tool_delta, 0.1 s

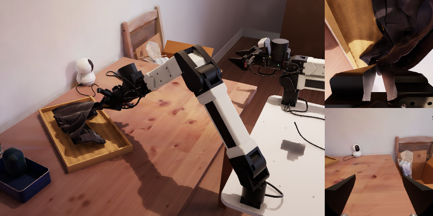R 305 553 1331, -88 6 47, 47 4 88, 88. L -219 643 1077, -78 55 30, -63 -66 -42, 9. Camera 717, 0 52 86, 100 -1 0

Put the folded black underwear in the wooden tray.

R500500500 L504495502502501500491
